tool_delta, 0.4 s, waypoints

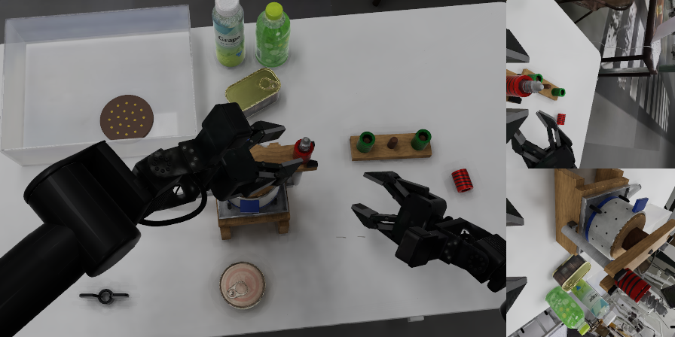R 183 928 287, -71 40 57, 29 -58 76, 51. L 43 791 308, 80 45 39, 44 0 -90, 47. Camera 1034, 0 94 33, 100 0 0

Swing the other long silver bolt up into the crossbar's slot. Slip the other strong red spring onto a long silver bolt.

R455517468525488439501 L473515450511514459501
